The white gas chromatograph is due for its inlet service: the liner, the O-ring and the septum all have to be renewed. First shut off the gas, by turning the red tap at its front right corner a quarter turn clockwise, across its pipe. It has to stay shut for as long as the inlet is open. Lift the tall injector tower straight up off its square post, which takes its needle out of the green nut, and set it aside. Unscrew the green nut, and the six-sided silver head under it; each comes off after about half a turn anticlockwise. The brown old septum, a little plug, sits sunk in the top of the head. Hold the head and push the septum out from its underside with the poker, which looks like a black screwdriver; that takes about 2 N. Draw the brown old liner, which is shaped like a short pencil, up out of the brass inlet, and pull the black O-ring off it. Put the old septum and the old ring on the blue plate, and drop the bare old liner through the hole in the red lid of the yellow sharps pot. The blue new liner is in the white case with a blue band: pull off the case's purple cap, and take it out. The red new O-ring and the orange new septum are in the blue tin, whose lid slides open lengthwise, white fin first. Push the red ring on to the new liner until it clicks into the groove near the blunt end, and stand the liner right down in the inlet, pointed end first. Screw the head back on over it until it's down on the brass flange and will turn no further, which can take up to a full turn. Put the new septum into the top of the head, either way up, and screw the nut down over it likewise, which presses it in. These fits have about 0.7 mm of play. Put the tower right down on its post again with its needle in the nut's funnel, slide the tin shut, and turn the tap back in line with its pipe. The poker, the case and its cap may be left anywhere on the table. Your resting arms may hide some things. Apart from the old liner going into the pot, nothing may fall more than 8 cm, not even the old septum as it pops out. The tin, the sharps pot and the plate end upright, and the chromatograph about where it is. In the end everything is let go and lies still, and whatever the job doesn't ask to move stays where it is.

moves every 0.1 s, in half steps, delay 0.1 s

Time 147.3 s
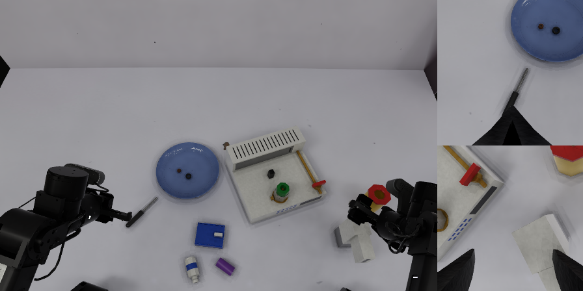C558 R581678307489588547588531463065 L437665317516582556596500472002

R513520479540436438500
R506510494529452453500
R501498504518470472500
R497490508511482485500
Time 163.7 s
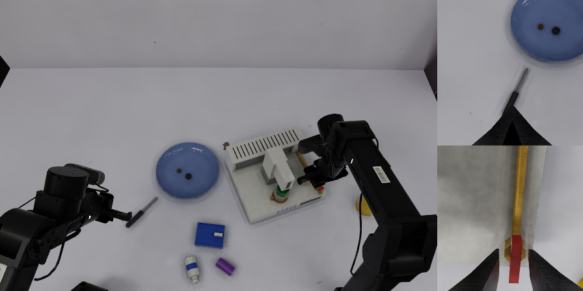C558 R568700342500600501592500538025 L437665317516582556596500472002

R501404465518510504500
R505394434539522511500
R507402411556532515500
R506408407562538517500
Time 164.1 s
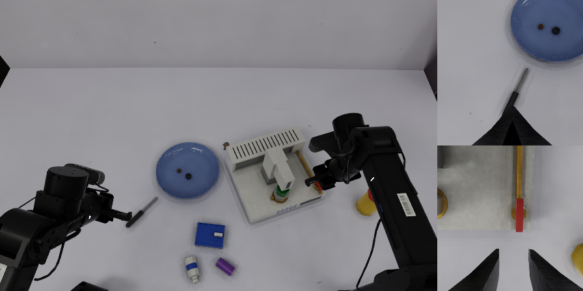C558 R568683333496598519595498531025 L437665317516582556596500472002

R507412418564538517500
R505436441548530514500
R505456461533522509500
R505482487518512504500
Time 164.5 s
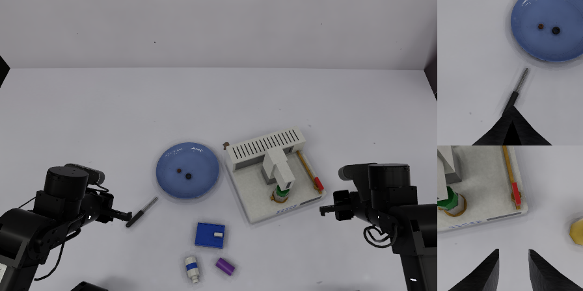C558 R569668317494585553599500511025 L437665317516582556596500472002

R505494498508506501500
R505496504
R505496504
R505496504
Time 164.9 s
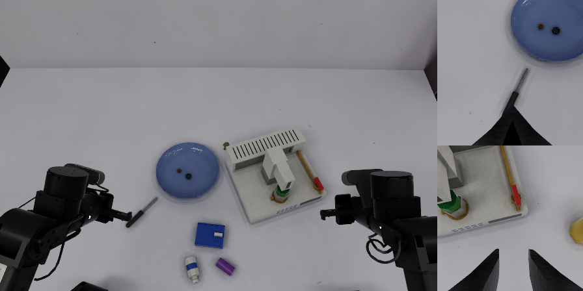C558 R569667316494583556600501509025 L437665317516582556596500472002

R503496503
R503496503
hold
hold
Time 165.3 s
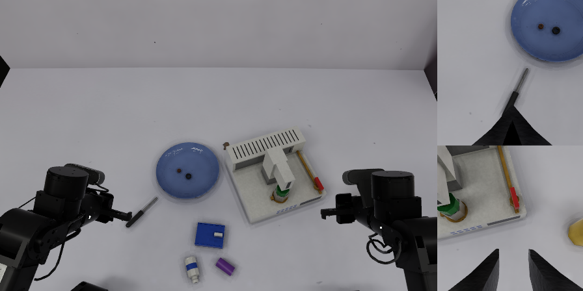C558 R569666316495582557600501508025 L437665317516582556596500472002

hold
hold
hold
hold
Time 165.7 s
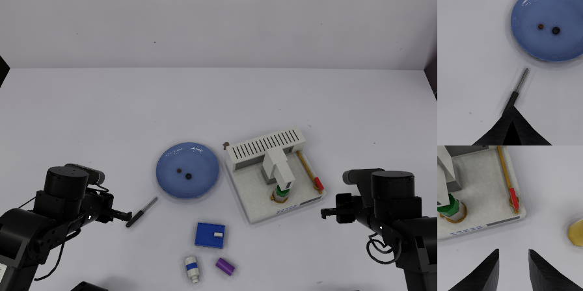C558 R569666316495582557600500508025 L437665317516582556596500472002

hold
hold
hold
hold
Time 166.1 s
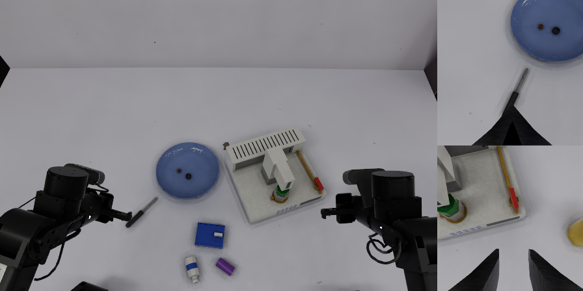C558 R569666316495582557600500508025 L437665317516582556596500472002

hold
hold
hold
hold
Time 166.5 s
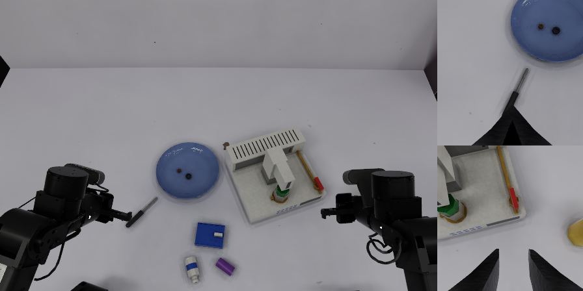C558 R569666316495582557600500508025 L437665317516582556596500472002

done
